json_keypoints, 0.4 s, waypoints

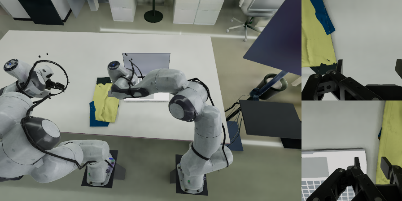R 449 206 164, 5 1 -100, -4 100 1, 41. L 385 613 293, 25 0 -97, 0 100 1, 88. Camera -126 -42 1129, 49 3 -87, 7 -100 0
{"right": {"points": [443.1, 204.4, 283.6, 450.1, 175.5, 163.4, 447.5, 236.8, 164.1]}, "left": {"points": [354.9, 612.8, 408.8, 385.4, 667.3, 293.1, 385.3, 559.5, 292.5]}}

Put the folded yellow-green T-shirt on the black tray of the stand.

{"right": {"points": [465.4, 271.9, 253.3, 467.0, 241.1, 133.4, 465.0, 302.3, 133.3]}, "left": {"points": [356.2, 612.7, 414.0, 387.7, 666.6, 298.2, 386.7, 558.6, 298.0]}}
